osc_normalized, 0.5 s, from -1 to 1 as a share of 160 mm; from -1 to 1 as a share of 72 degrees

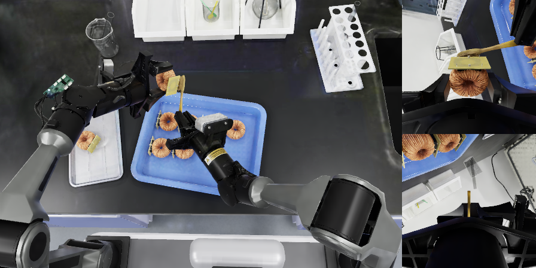R 319 101 155, 81 56 -16, -42 75 51, 4. L 386 142 221, 60 -58 -55, -47 30 -83, 53. Camera 2 4 856, 36 7 -93, 2 -100 -7

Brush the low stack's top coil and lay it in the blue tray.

[0.128, 0.105, -0.015, -0.006, 0.000, -0.002, 1.00, -0.001, 0.001, -0.003, 0.001, -0.002, -0.001, 0.70]
